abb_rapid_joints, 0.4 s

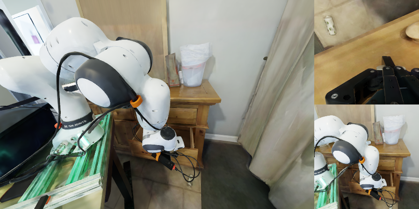R joints -45 76 17 -119 -22 190 -52, 420 -52 -354, 14 34 -93, -59 78 20, 0. Camera 247 -493 299, 24 86 -46, 94 -32 -10
MoveAbsJ [-45.1,76.5,17.3,-119.0,-22.3,189.8,-52.5], vmax, fine, tool0;
g_MoveTo 0.1;

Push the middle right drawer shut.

MoveAbsJ [-40.9,78.2,20.0,-115.8,-21.0,188.9,-50.2], vmax, fine, tool0;
g_MoveTo 0.4;
